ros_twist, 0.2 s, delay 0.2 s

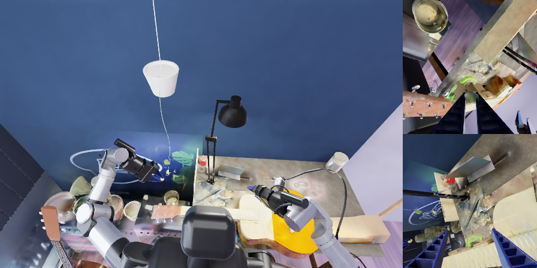R 345 -246 258, 66 37 -66, -29 -68 -67, 63. L 426 217 186, 7 -63 -77, 63 -57 53, 16. Camera -128 0 1157, 68 2 -73, 5 -100 3

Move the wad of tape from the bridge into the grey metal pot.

right_twist: {linear: {x: 0.004, y: -0.023, z: -0.012}, angular: {x: 0.02, y: 0.15, z: -0.19}}
right_gripper: {position: 0.068}
left_twist: {linear: {x: 0.013, y: 0.006, z: -0.087}, angular: {x: 0.18, y: 0.04, z: -0.05}}
left_gripper: {position: 0.000}
